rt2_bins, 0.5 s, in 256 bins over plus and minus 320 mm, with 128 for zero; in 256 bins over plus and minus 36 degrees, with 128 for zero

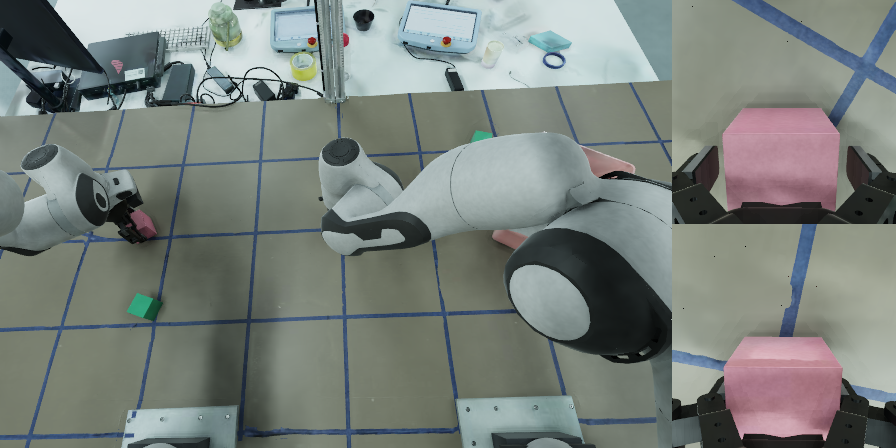R 556 -1 35, 0 1 -100, -98 -19 0, 54. L 573 565 33, 0 0 -100, -87 -50 0, 85. Camera 183 -11 876, 41 3 -91, -2 -100 -4

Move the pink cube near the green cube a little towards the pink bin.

0 128 128 128 128 129 128 0 128 128 128 128 128 128 120
